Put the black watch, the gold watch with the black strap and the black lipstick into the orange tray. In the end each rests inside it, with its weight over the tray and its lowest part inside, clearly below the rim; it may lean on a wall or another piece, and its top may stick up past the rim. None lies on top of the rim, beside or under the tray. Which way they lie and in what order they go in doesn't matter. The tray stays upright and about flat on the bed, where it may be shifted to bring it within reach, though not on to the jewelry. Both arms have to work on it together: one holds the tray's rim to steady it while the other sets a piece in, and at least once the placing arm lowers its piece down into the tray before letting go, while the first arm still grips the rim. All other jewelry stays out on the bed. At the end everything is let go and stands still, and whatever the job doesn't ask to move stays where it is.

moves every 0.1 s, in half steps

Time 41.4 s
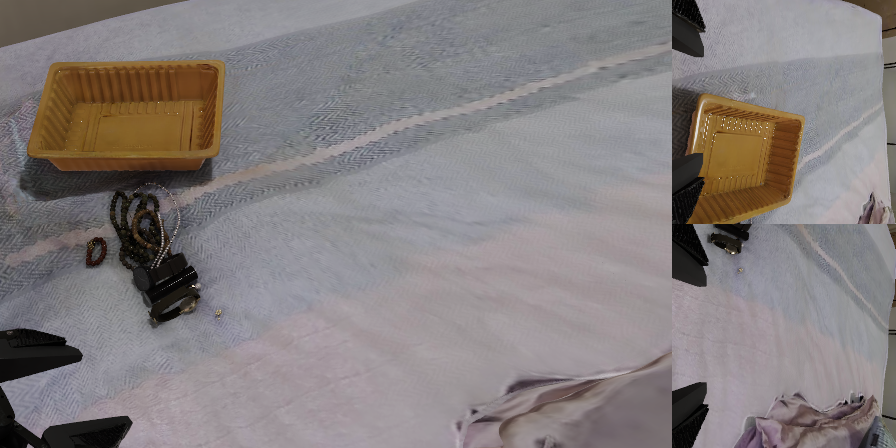C548 R451649338563558552565497424082e341637287 L377648490580557517521500402083e278642429

R490514524498502504494 L514512504495504502495
R480528548495502507494 L528524510490506504495
R471532568496500509484 L532526511489506506490
R471532568496500509487 L528520510491506505492
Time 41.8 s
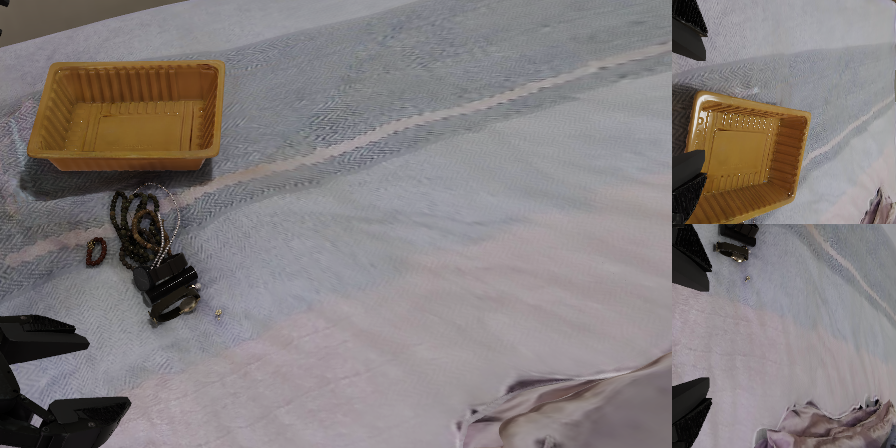C548 R447655346561563548563498423073e342638290 L381652492579560511518495402076e281642436

R473530569496500509491 L527518507492506503494
R482518549498500506500 L517514505493504501500
R482518549498500506489 L517514505492504503494
R477528553494502508490 L521518507491504505494
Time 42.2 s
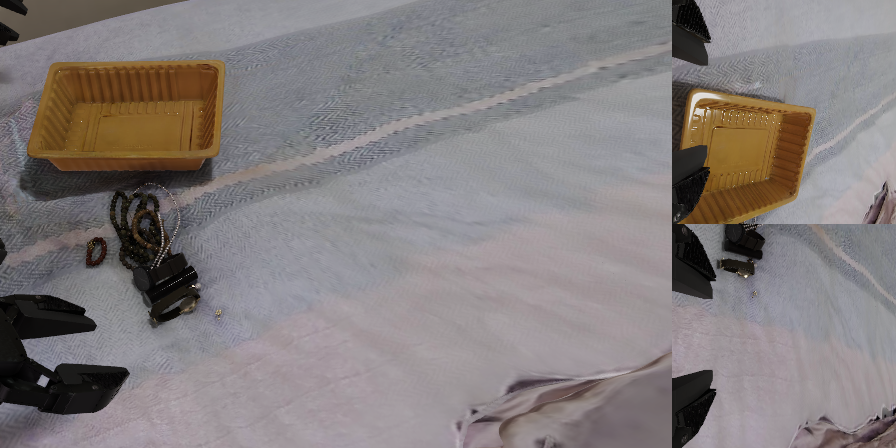C548 R443660355559567545562498422062e346641295 L385656493578563505515490402071e285642441

R470532570496500509492 L525518508492504503495
R480522548497500507500 L518512503495504502500
R480524546495502511488e538496481 L517512505495504502493e510494528
R483532551493504512489e580494475 L523516508492506503494
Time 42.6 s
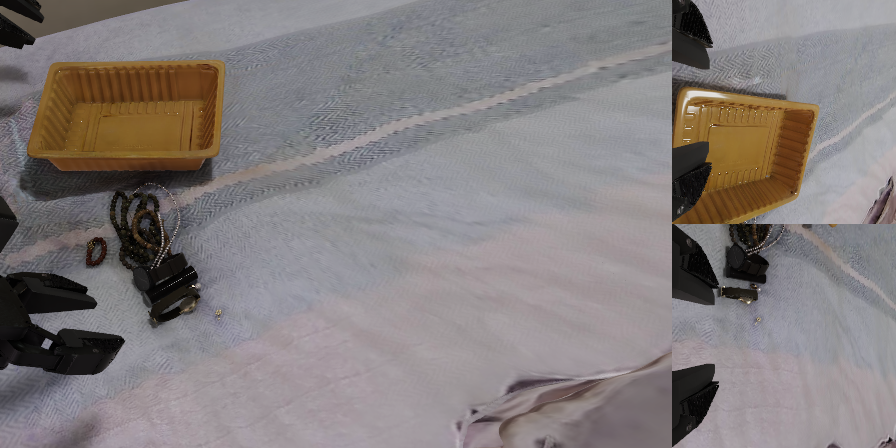C548 R439665366556570545563500422052e348643299 L389659494577564500512486402065e288641447

R482538553487508514491e586498493 L524520510491504505495
R484528543491508511500e572500500 L517512505494504504500
R485534550490508513488e556506522 L518512503494504504493
R489540552493506512489e541508537 L519516506492504503494
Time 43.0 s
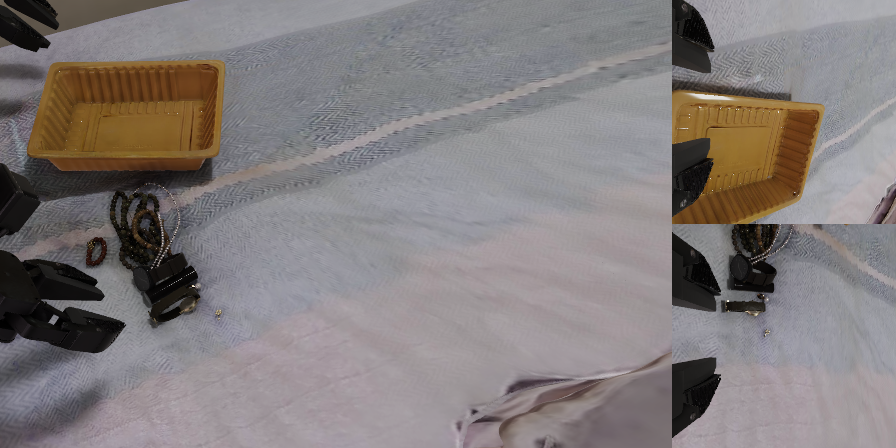C548 R436672374553576538559499419041e357643300 L393662496574566495510481402059e291640452

R492540549493502510491 L520516504492504503495
R491532542497500507500 L517512505495504502500
R494520530e516500504 L514506504
R498518521498502504494e521496492 L512506503497502501495
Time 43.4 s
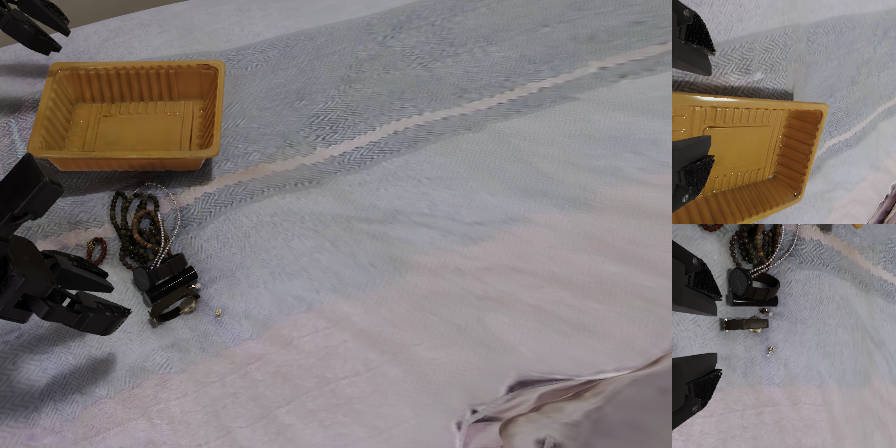C548 R435677382550579536558500419034e360644305 L396665497573568491508478403055e294639455

R500518515497502503494 L512506503496502500495
R501516513498500504495 L512506503496502500500
R499512513 L509506504
R502510512e526490480 L510504502497504501500
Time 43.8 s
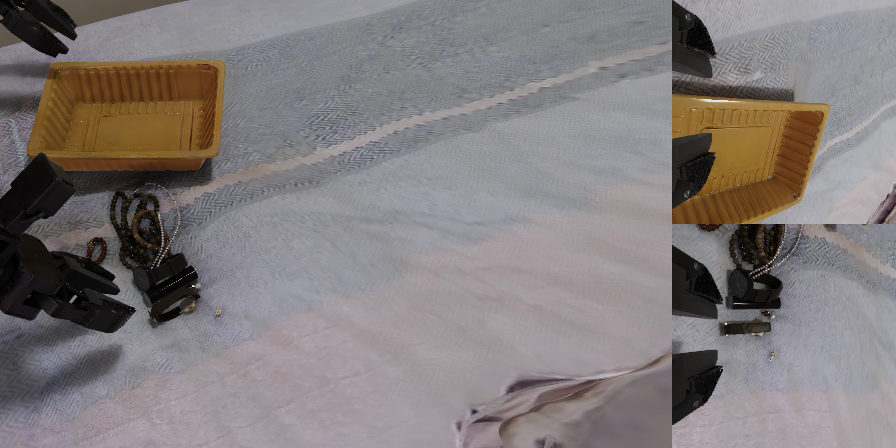C548 R435680383549580535558500419029e363644305 L397666497573568489508476403052e296638456

R500508511e531488472 L508502501
R502512505497500501500 L509502504
R498510510 L508504501497502501500
R501506509499500502500e526490485 L506502501
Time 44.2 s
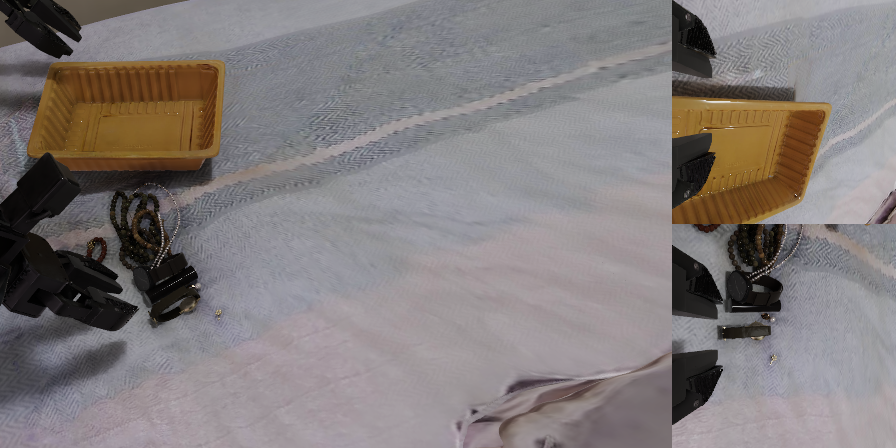C548 R435682386548581535558500418029e367642302 L399667498572568486506474404052e297638458

R499504506e525490482 L504500502
R503504499 L503500499
hold
hold
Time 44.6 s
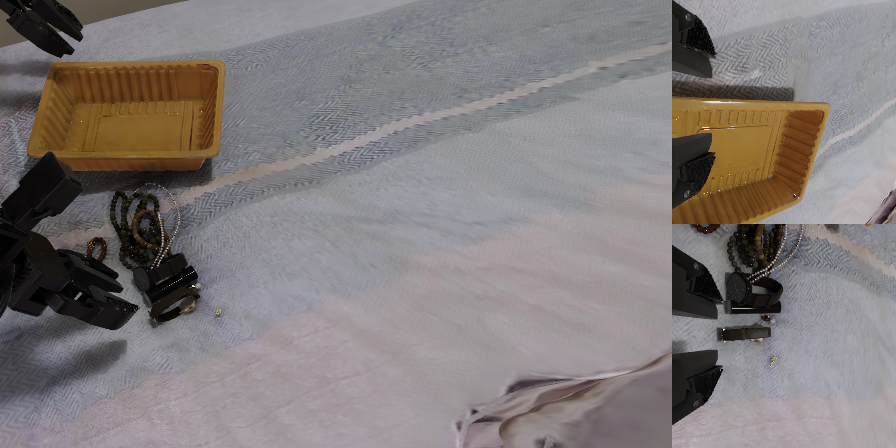C548 R435682386548581534558500418029e370641299 L399667498572568486506474404052e298637458

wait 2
R513512505506496507500 L512510498
R525522508511490515500 L522520499
R539532506509490515500 L531524498501502498493
R540536508510492513500e552474479 L533522499501502498493
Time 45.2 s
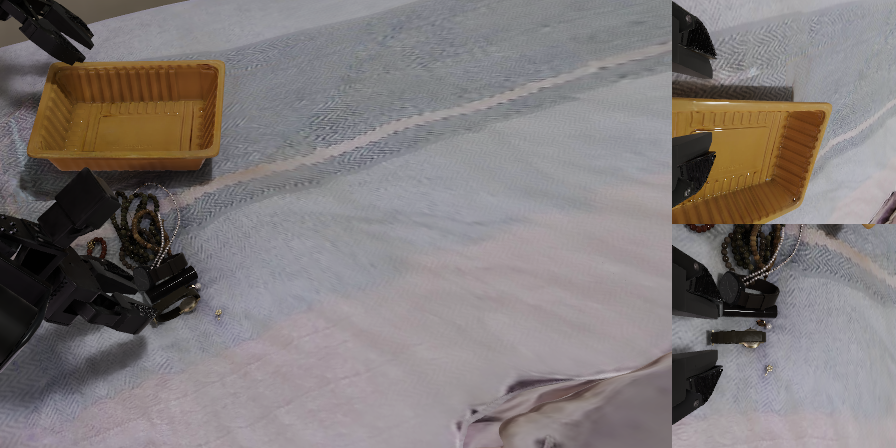C548 R440687388537582544563512423029e376639297 L403671498572568485506473404049e301638458

R529540514506496507500e537482490 L529520499502502501491
R522542514 L525516498502502501494
R507534520 L520514498501500498492
R506526516 L519512497501500498494
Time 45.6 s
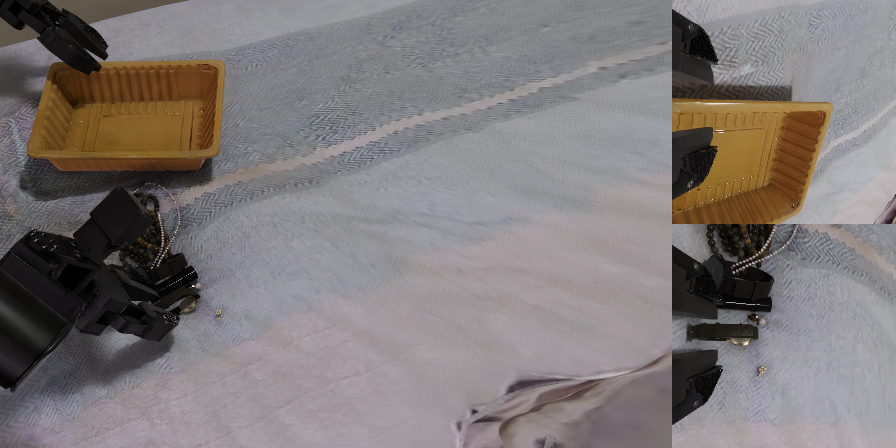C548 R444694391536582545563514424029e381637297 L408675497571568485505474404040e304638457

R509522515 L516512498501500498492
R509522515 L518510499501500498494
R504514510500500500471 L510508498500500500470
R498504504499500502471 L504500500502500501472
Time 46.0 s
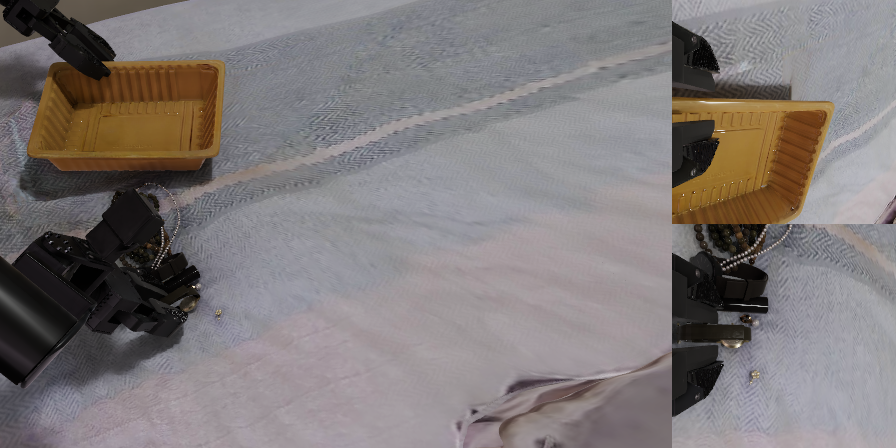C548 R446697394536582545563514424017e382637299 L410677496571568485505473404021e306639456

R496504498497500501480 L503498503503500499480
R498506495497500501487 L501498503501500498494
R497506497499500502487 L501498503500500500494
R497506497499500502487 L500500500500500500494
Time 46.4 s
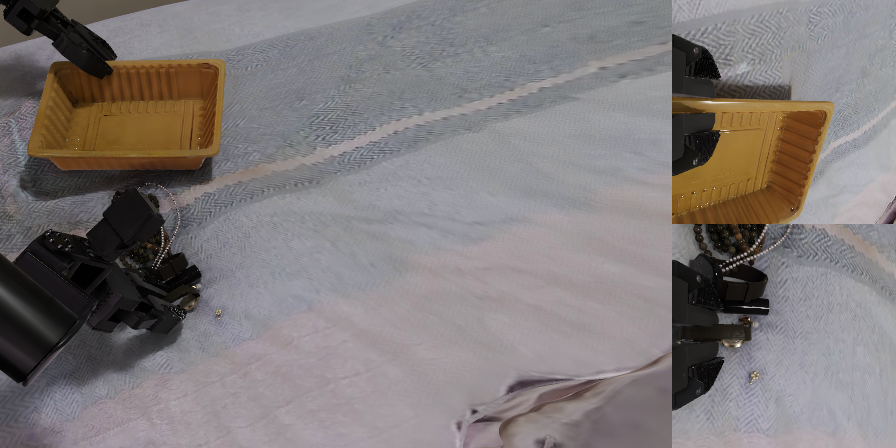C548 R446697394536582545563514424014e382637299 L410677497572568485505474404014e306638456

R497492497
R497478497
R500462500
R506454507
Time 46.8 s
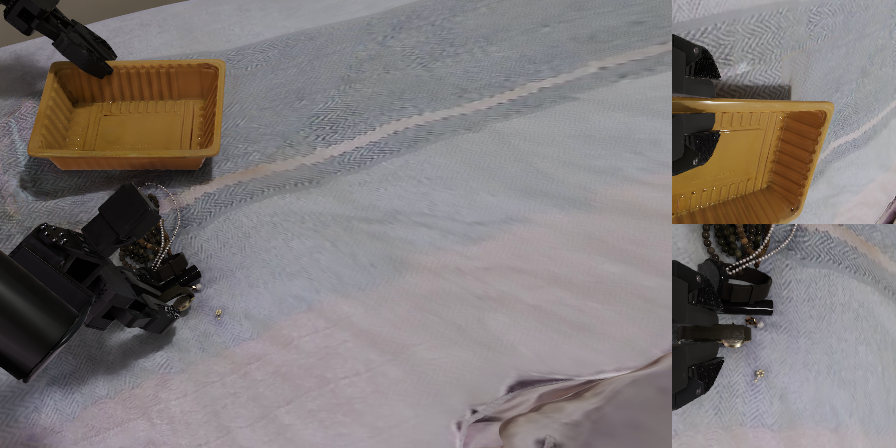C548 R444694392534583544563514424014e382637300 L410677497572568485505474404014e306638457

R508456508
R506464507
R506476507
R504478506
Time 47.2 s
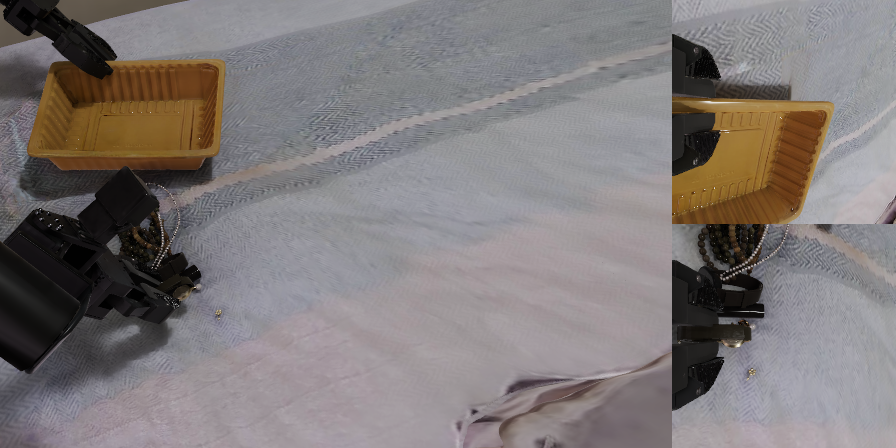C548 R445689392535583544563514424014e383637301 L410677497572568485505474404014e306638456

R502478505
R504476506e513490490
R506478507e516488487
R507480505
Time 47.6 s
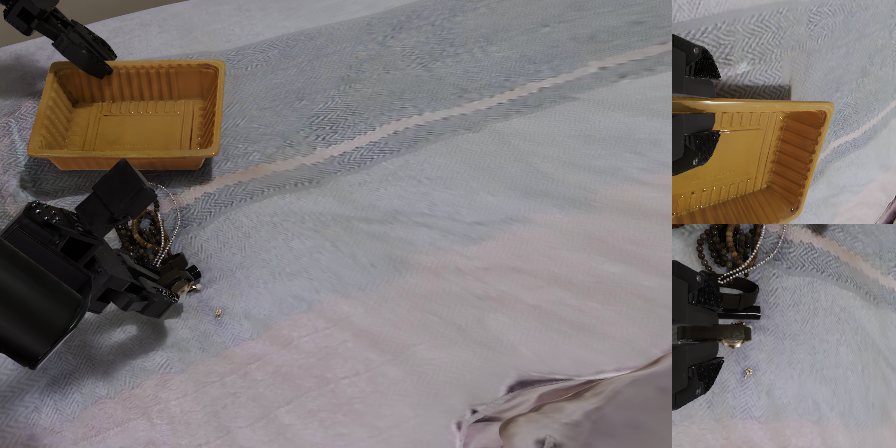C548 R445686393535583544563514424014e385636300 L410677497572568485505474404014e306638456

R502482505
R502484505
R504486506
R502488505e505496493
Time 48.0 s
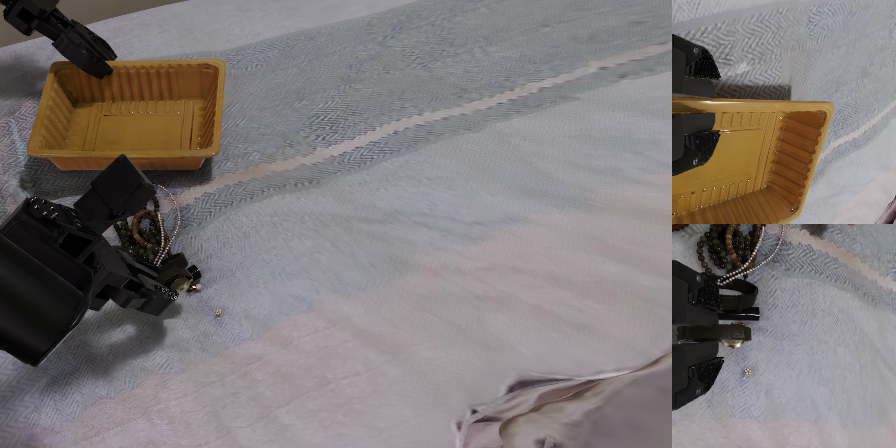C548 R445685393535583544563514424014e385636300 L410677497572568485505474404014e306638456

R502490505e505496493
R504492506
R502492505
R502492505
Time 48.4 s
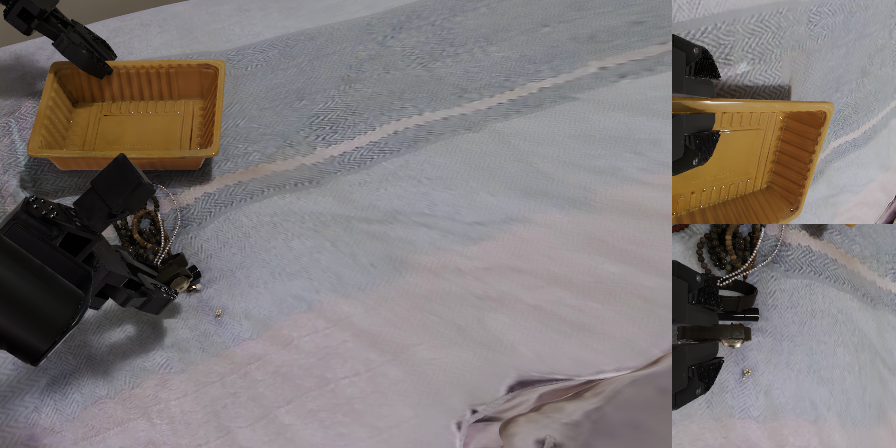C548 R445685393535583544563514424014e386635299 L410677497572568485505474404014e306638456

R502492505
R501496503
hold
hold
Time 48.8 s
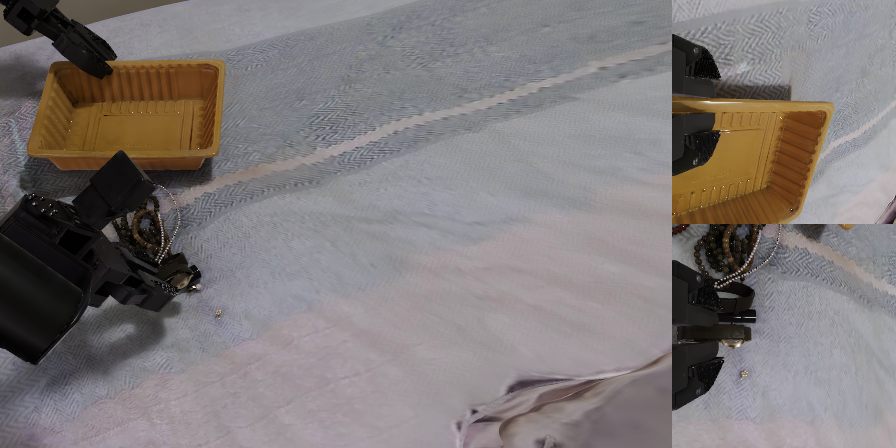C548 R445684393535582545563514424014e386635300 L410677497572568485505474404014e306638456

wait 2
R488490523501490498490
R477482544502482496490
R468476560502476496490
R465478563502476496490
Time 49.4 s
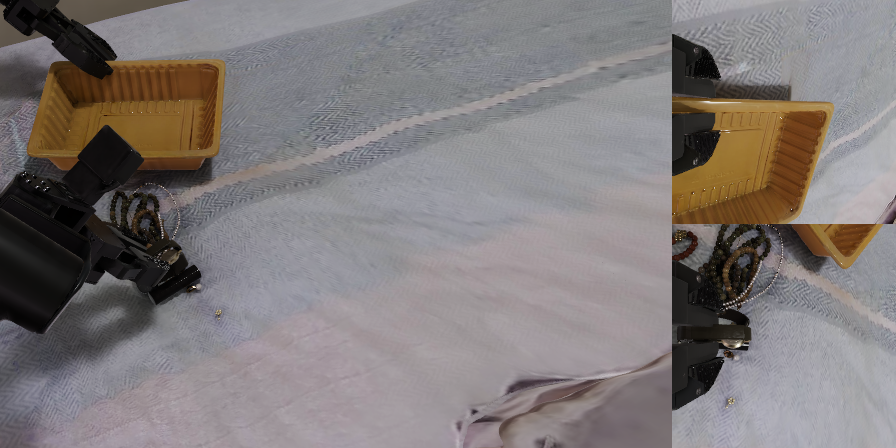C548 R441680402531581550572514432014e390634303 L410677497572568485505474404014e306638456

R466476564502476496490
R465478561500476496490e540480523
R469478563500476496490e544476523
R471480559500476496490
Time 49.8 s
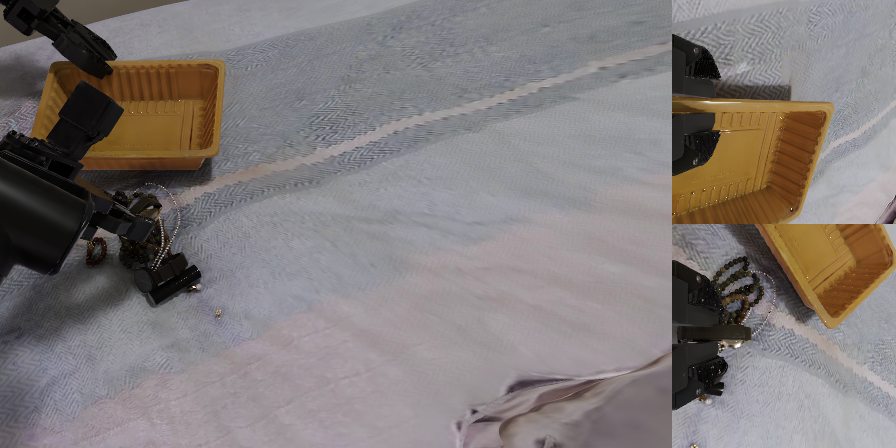C548 R434675415524580555583512446014e397631309 L410677497572568485505474404014e306638456

R468480560502474496490
R465480561502474496490
R468480560500476496490
R465482561500476496490e536470537
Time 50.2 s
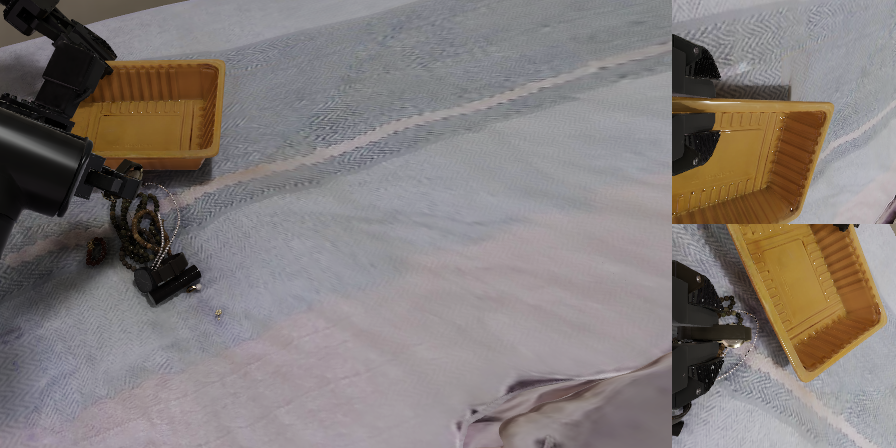C548 R427671428516578560592511462014e402628317 L410677497572568485505474404014e306638456

R467484562500476496490e539466536
R469486558500476496490
R468488560502476496490
R467490562502476496490
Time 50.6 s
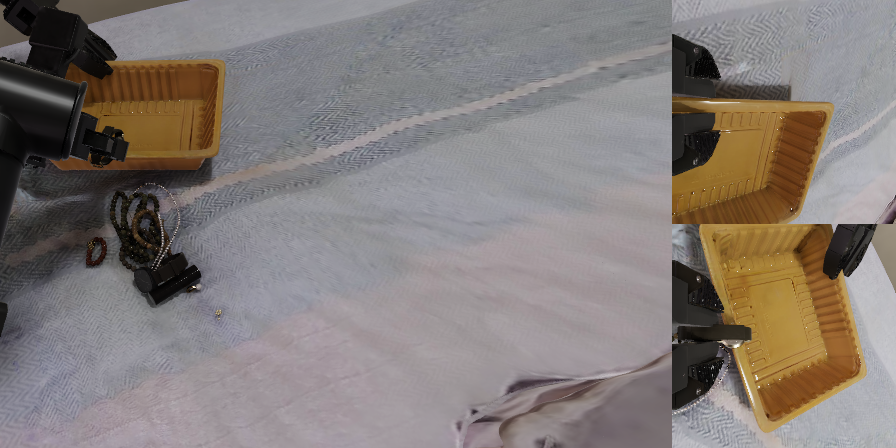C548 R420668441507577563597509478014e408622326 L410677497572568485505474404014e306638456

R467490562501476494490
R467492562501476494490
R467494562500476496490e522460551
R468496560500478496490e519458552
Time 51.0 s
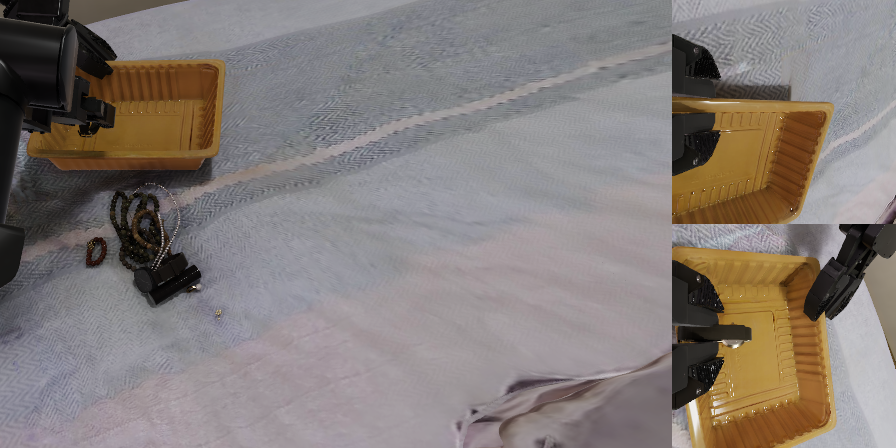C548 R413665454498576565600506496014e412615336 L410677497572568485505474404014e306638456

R472502562501476494490
R469510563500472496490
R479510545500478496490
R488532534500480496490
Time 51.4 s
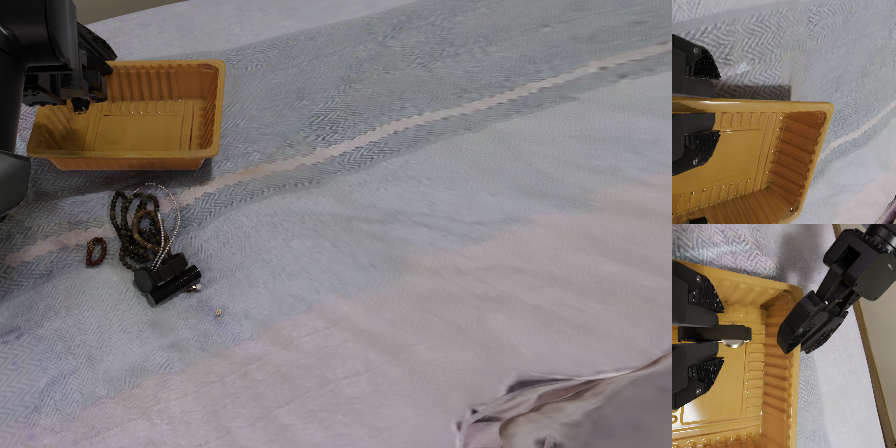C548 R407666466489575565599503514014e414609346 L410677497572568485505474404014e306638456

R489552530500478496490
R491552522498482495490
R497546512499488497490
R501542509499492497490
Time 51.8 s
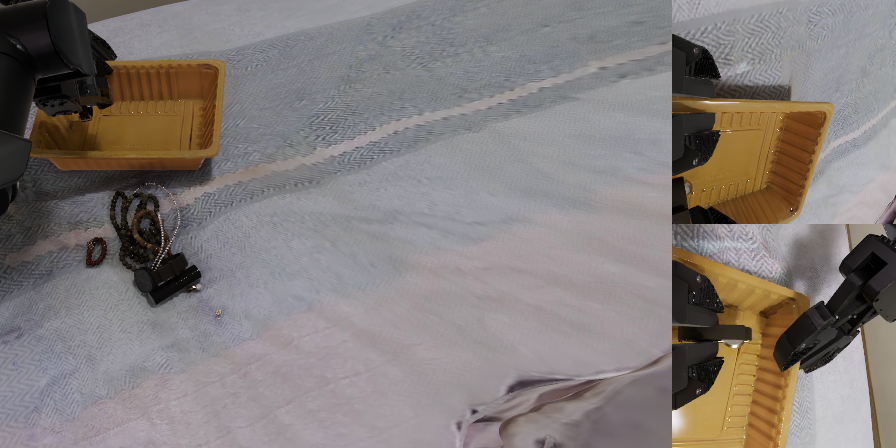C548 R405675470483575564597501525014e412607350 L410677497572568485505474404014e306638456

R503540503499494497490
R498532504498494499490
R500522500
R500518500
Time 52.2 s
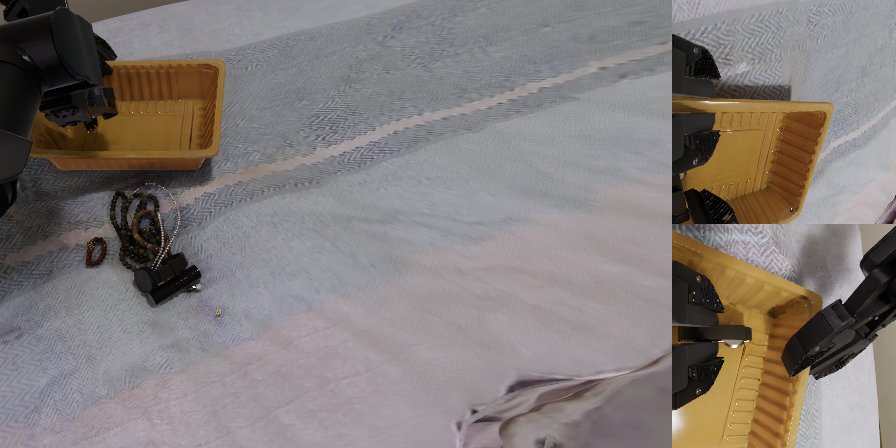C548 R405680471481575563596500529014e411608352 L410677497572568485505474404014e306638456

R501516498
R499520497
R499518497
R499518497
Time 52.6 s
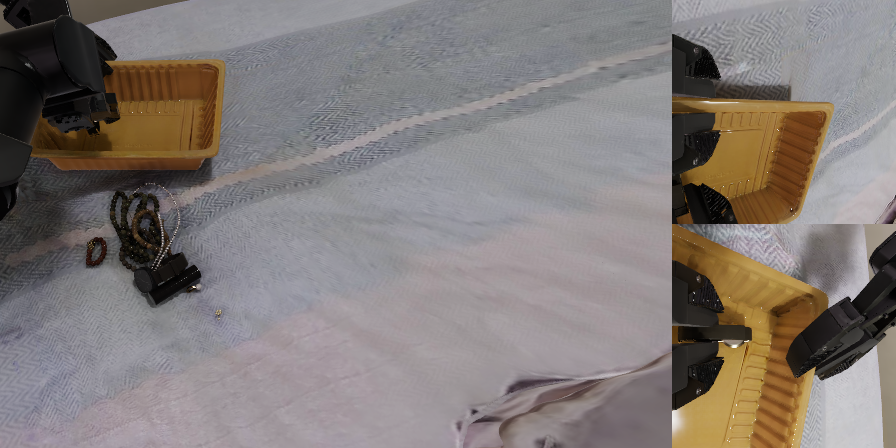C548 R405682471481575563596500528014e410609352 L410677497572568485505474404014e306638456

R499518497
R499514497
R499508497500498500515
R500506500500498500515
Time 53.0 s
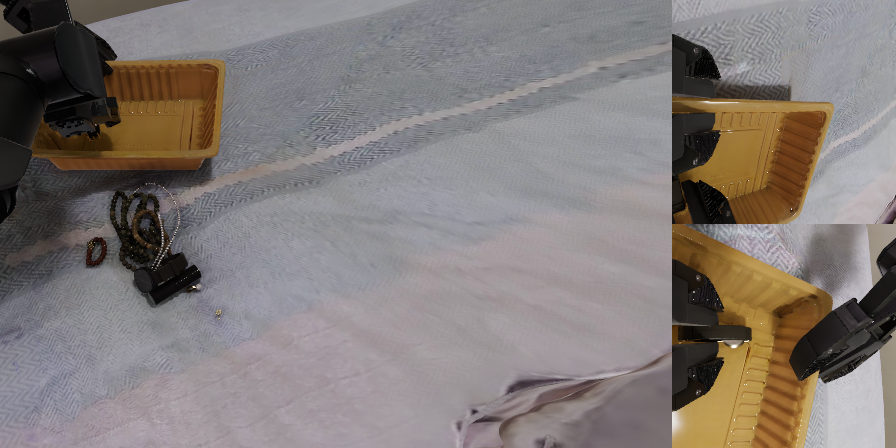C548 R405684471481575563596500529019e410609352 L410677497572568485505474404014e306638456

R501506498500500500512
R503504499498502499505
R501504498e504492502
hold
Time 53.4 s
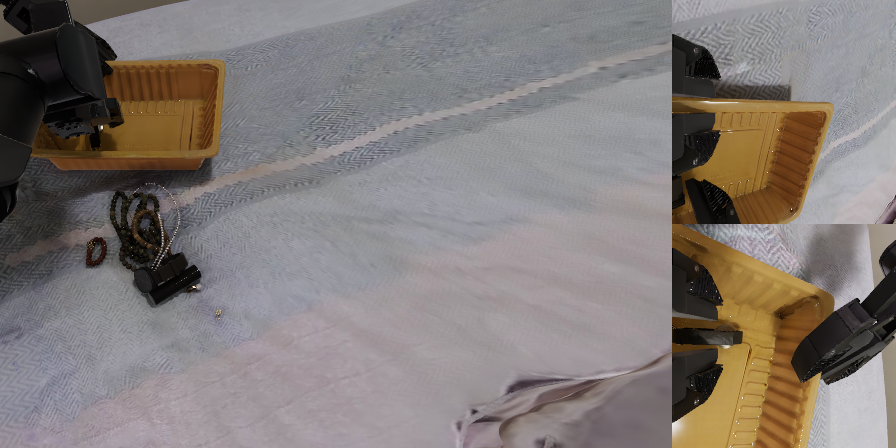C548 R405684471481575563596501529027e410609353 L410677497572568485505474404014e306638456

R504500500
hold
hold
hold
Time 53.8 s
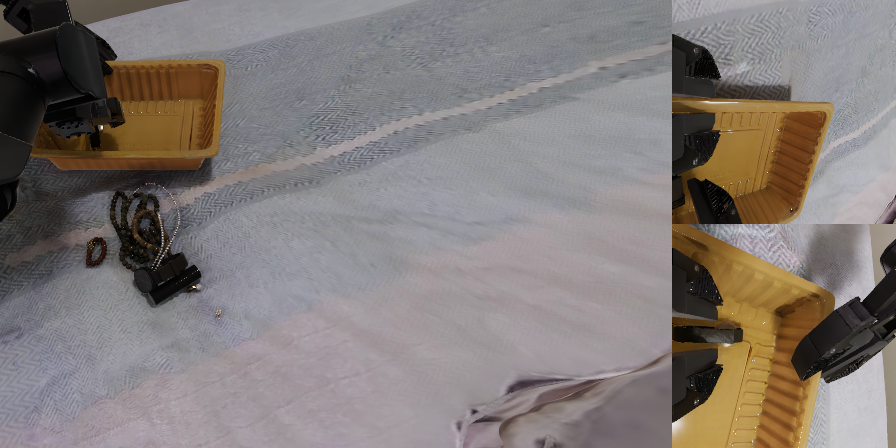C548 R405684471481576563596500529027e410609353 L410677497572568485505474404014e306638456

hold
hold
hold
R504484491
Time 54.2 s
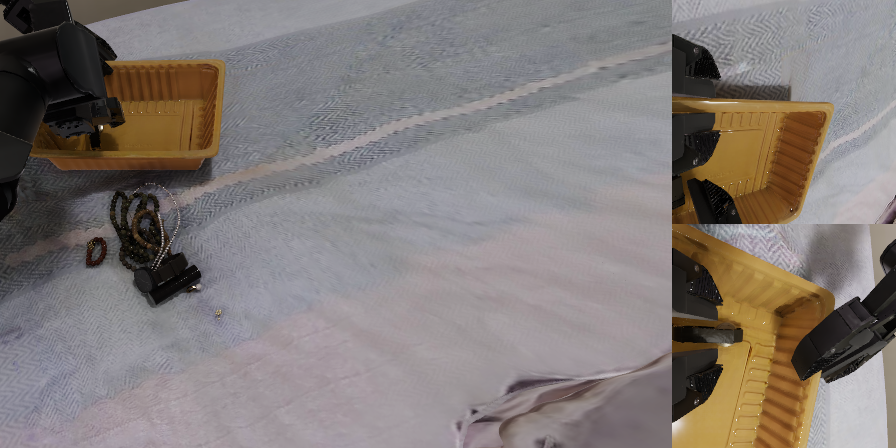C548 R405684470481576562596500529027e411608352 L410677497572568485505474404014e306638456

R505468483
R508454482500502500500
R503452482500504500500
R509446473497516501500
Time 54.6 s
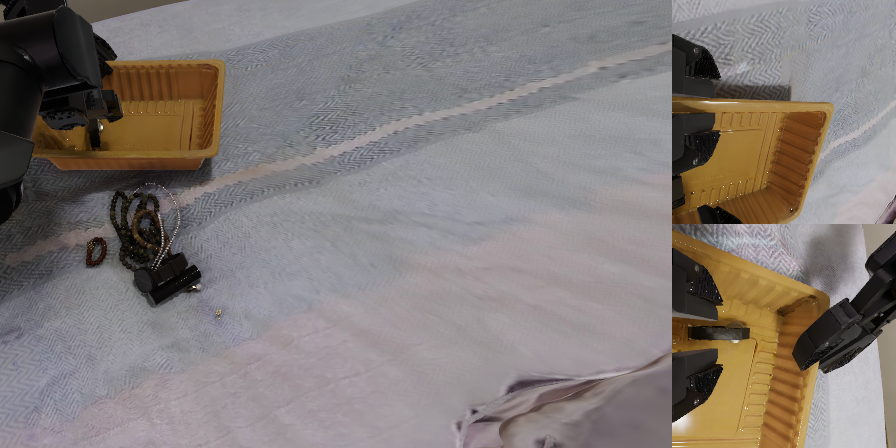C548 R407677465484577562597501524027e414606347 L410677497572568485505474404014e306638456

R510440465495526502500
R512452455494530504500
R514468447494530504500
R520488437492532503510
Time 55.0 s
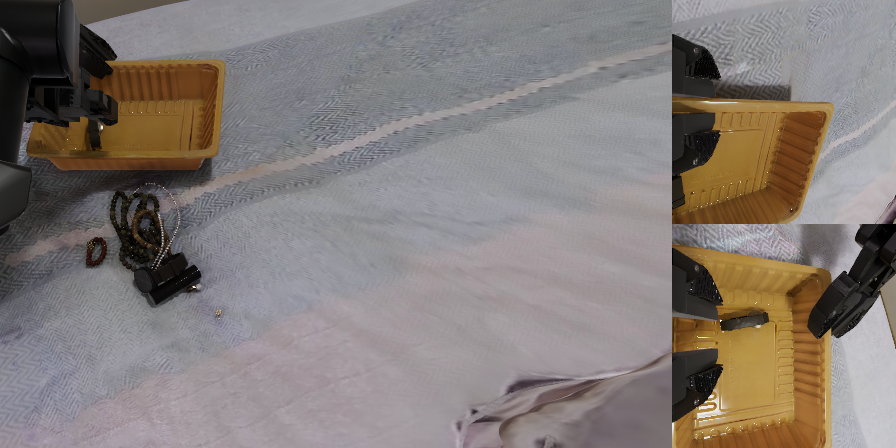C548 R411669455497580559600503502028e414610341 L410677497572568485505474404014e306638456

R518496436492532503510
R519504434493532506513
R521506435493532506509
R513504458496520505506e503506468
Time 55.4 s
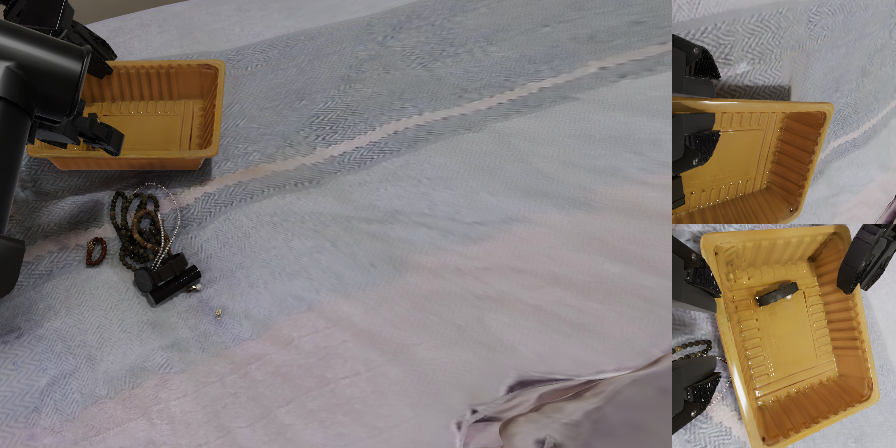C548 R415670442507584554598505479041e411618334 L410677497572568485505474404014e306638456

R513504460497520503508e509498465
R527508442492528499506
R512510457495518502505
R513510460496518505507
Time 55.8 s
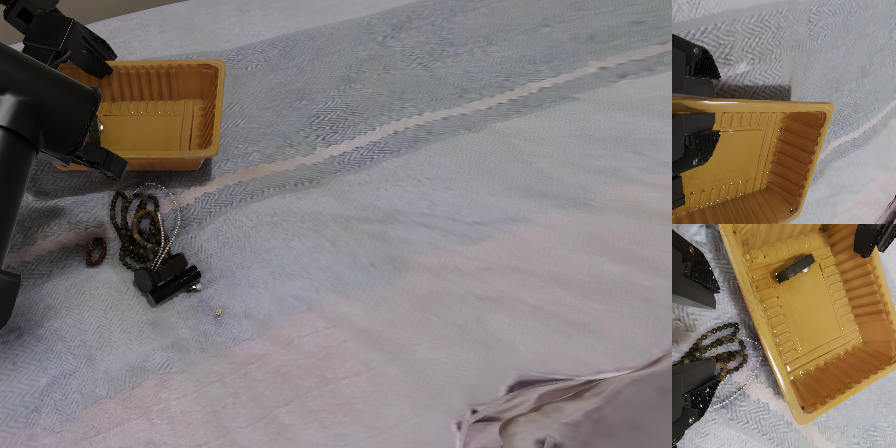C548 R419672433514586549594504466047e411619328 L410677497572568485505474404014e306638456

R519510445494528504505
R516512457495520502500
R511512459495520502500e494508469
R518512447495528502500
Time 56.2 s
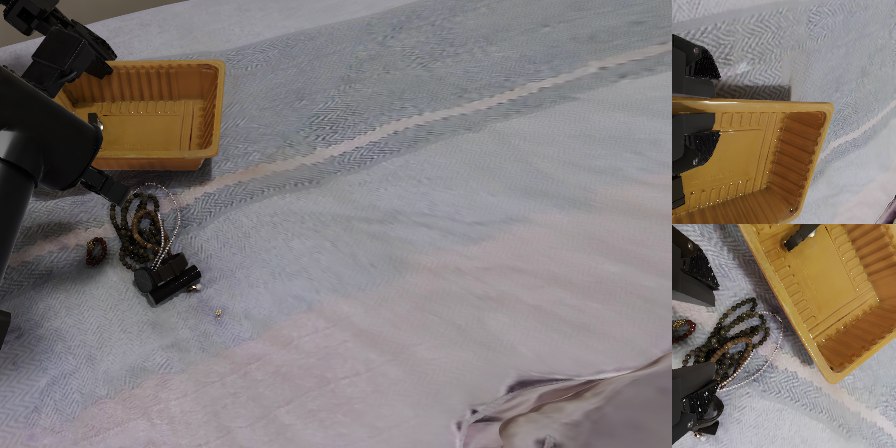C548 R423674422521588542585504448052e409621321 L410677497572568485505474404014e306638456

R512516457495518502500
R509516458494518504500
R517516451495526502500
R513518458495522502500
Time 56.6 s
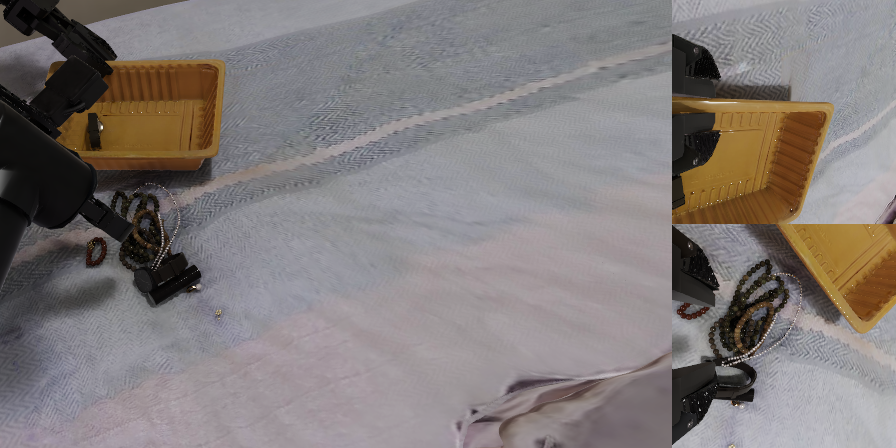C548 R427677412526591533576502435052e407623315 L410677497572568485505474404014e306638456

R505514467497516503500
R510510467497516503500e500496474
R510512467497516503500e503492473
R508510475497512501500
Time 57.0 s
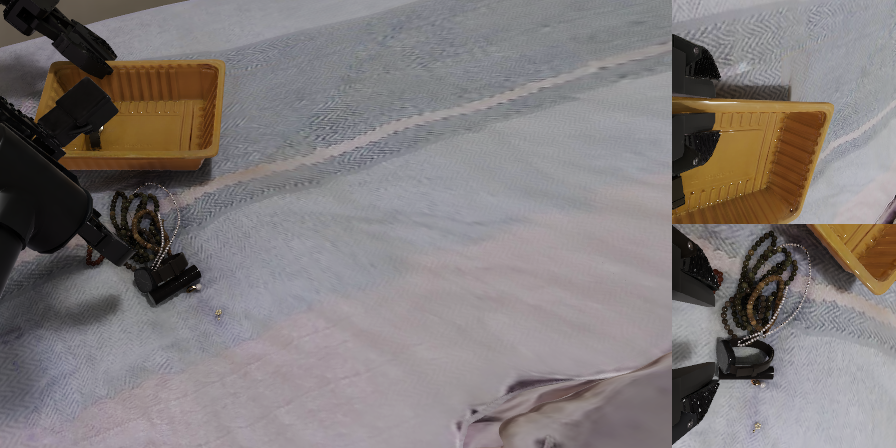C548 R429680406528592528568501427052e406623310 L410677497572568485505474404014e306638456

R503508482497508501500
R502508486497506501500
R503504488500506500500
R503504488500506500500e511486485
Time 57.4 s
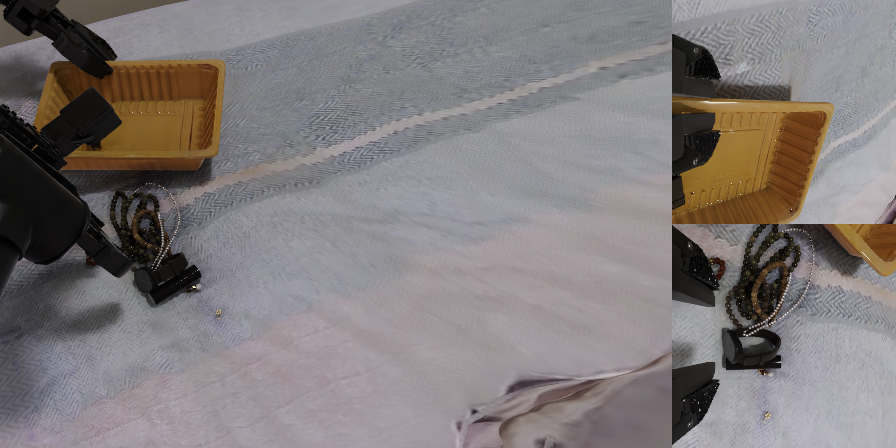C548 R430681403529592525565501424052e406623308 L410677497572568485505474404014e306638456

R503504488497506501500e514482487
R502502490498506499500
R502504490
R501504492
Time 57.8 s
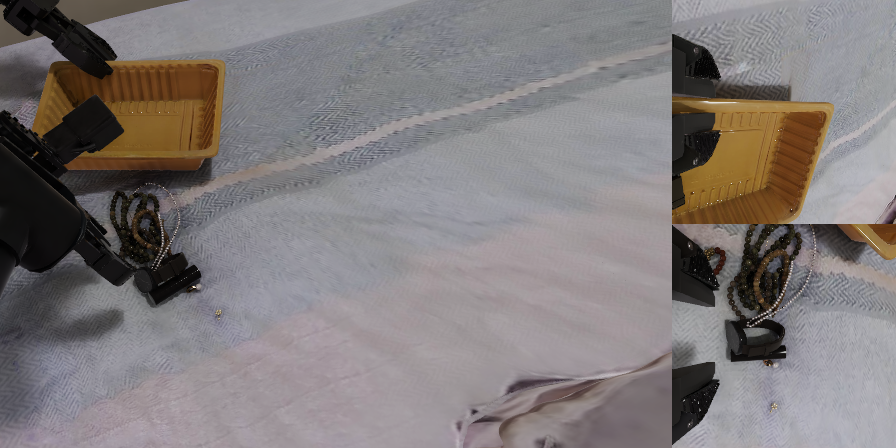C548 R431682400530593523562500421052e407621306 L410677497572568485505474404014e306638456

Re510490498
Re509490499
hold
R497498503
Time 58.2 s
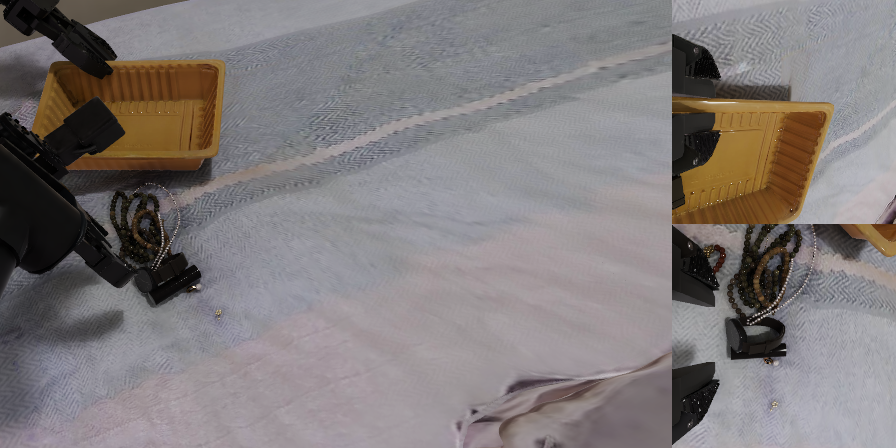C548 R431682400530593523562500421052e408620305 L410677497572568485505474404014e306638456

R497498503
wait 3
R507520505499498502500
R515538506499494502500
R518548503498492499500
R518546503498494499500
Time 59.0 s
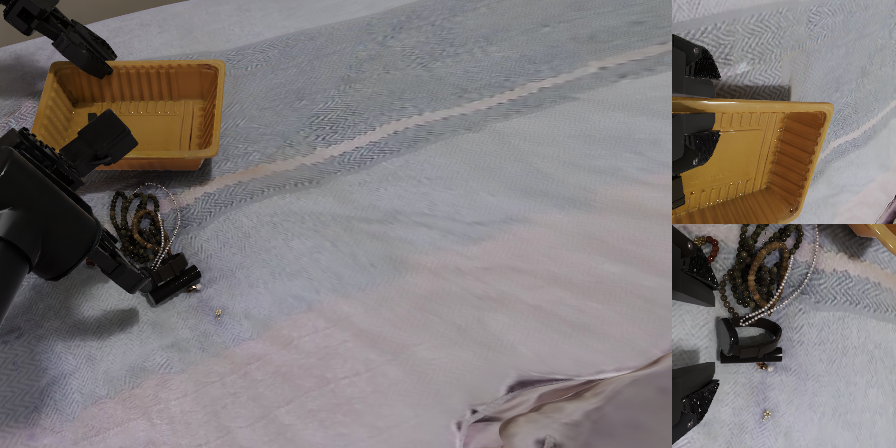C548 R433688402529592525565500424052e408620307 L410677497572568485505474404014e306638456

R512538503
R512530503
R509526504
R509526504
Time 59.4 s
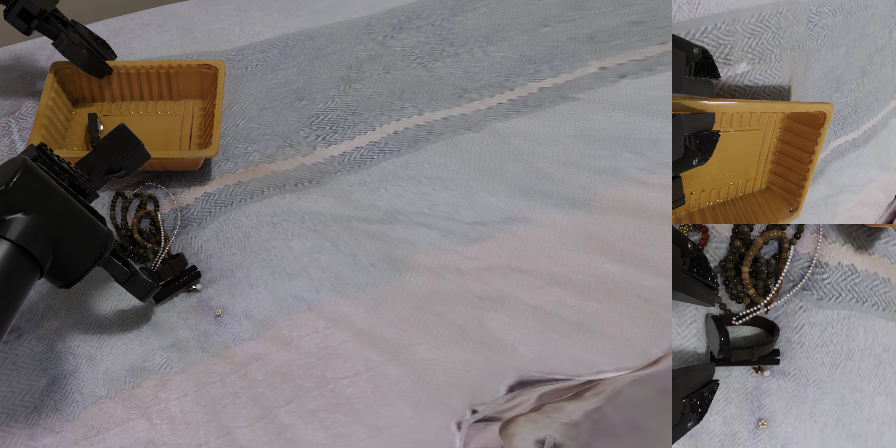C548 R435695403528593525566500425052e408621309 L410677497572568485505474404014e306638456

R506516501498500499460
R503506499498500499460
R502500501500500500460
R501502498500500500464
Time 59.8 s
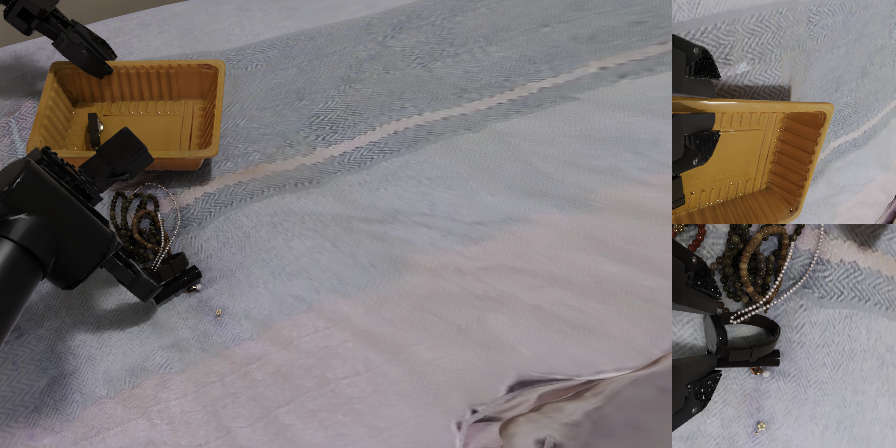C548 R435696403528593525566500425037e408621310 L410677497572568485505474404014e306638456

R503502499500500500464
R503502499500500500464
R504488495
R508476491
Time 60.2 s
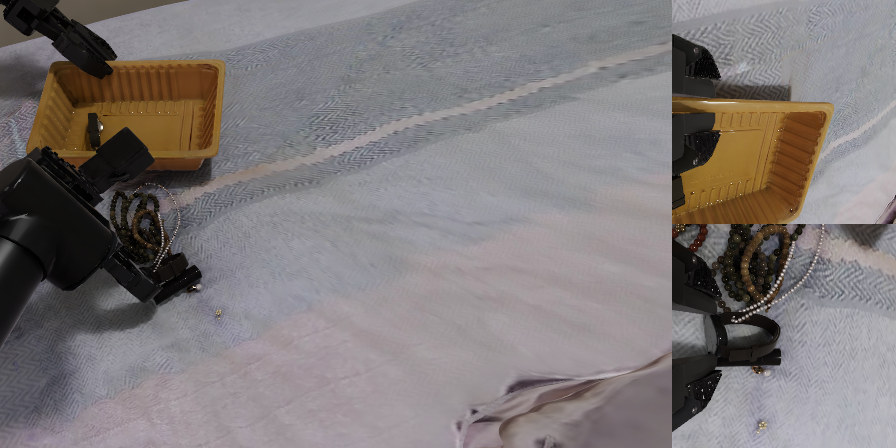C548 R435696403528593525566500425037e408621309 L410677497572568485505474404014e306638456

R509458493
R508448497
R506442501
R506442501
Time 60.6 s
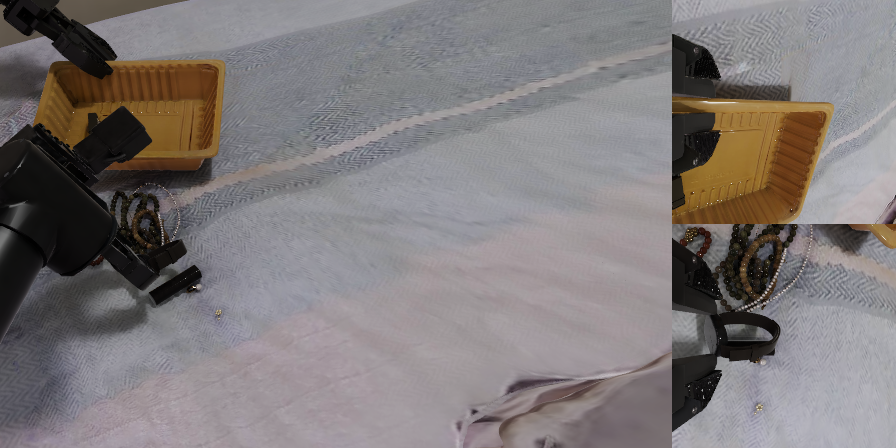C548 R436686402528593524565500424037e410618308 L410677497572568485505474404014e306638456

R504464502
R501488503
R500498500
hold
R501488524503492499490
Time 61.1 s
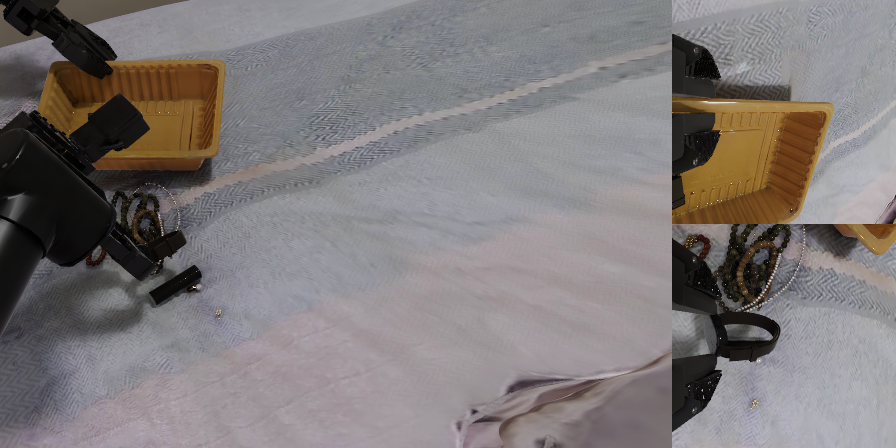C548 R437682403528593525566500425036e411617309 L410677497572568485505474404014e306638456

R499478549506486496490
R501470565507484494490
R500472567506484496466
R502470568509484495466
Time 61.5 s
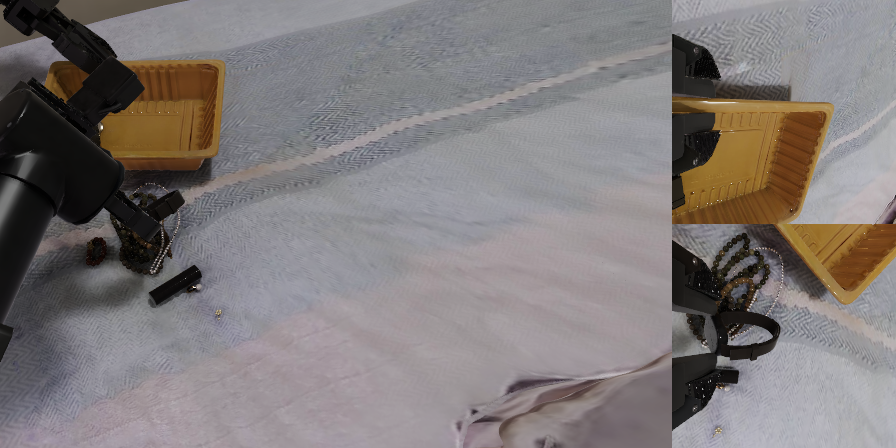C548 R436677416527590533574502433035e413616317 L410677497572568485505474404014e306638456

R502474566507484494466
R502476568506484496490
R501478570508482497490
R503480569507484494490
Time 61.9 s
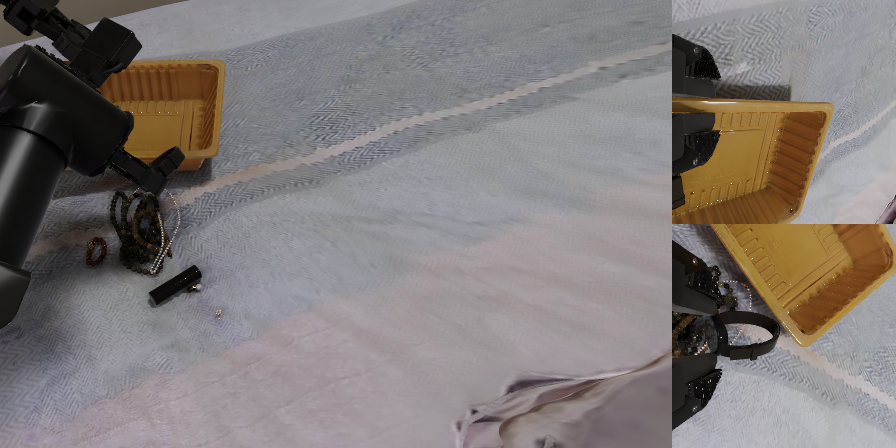C548 R436673428526588541581503442035e415613325 L410677497572568485505474404014e306638456

R502484568507484494490
R498486571506482496490
R500488567506484496490
R501490570507484494490
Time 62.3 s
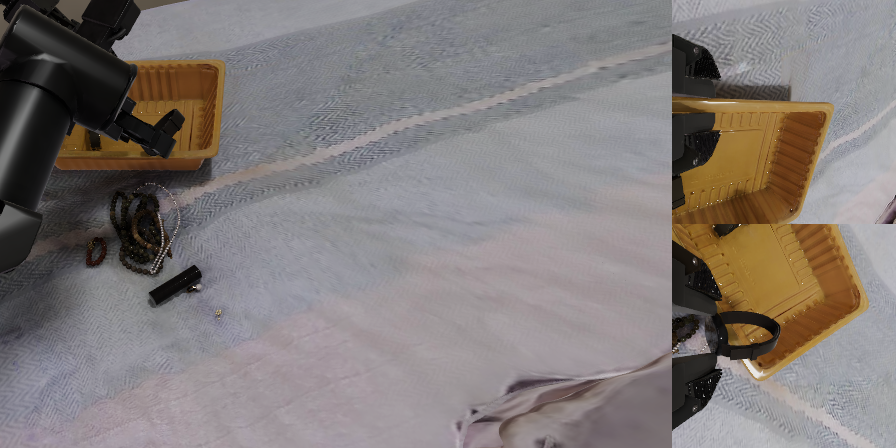C548 R436669445523584549589503454035e416609337 L410677497572568485505474404014e306638456

R501492570507484494490
R500496572508482497490
R500502572509482495490
R501506564507484494490
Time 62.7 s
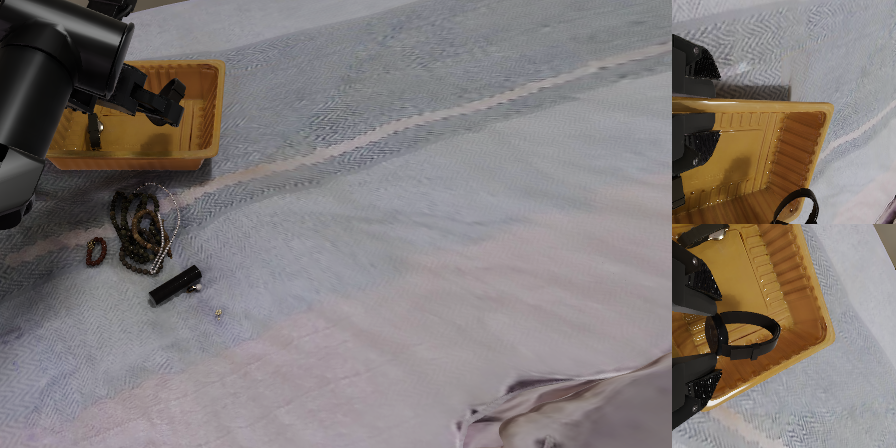C548 R436669460519580557594502466035e416605346 L410677497572568485505474404014e306638456

R496530550506482496490
R501548539507484494490
R499550523504488495490
R494544515503492499490
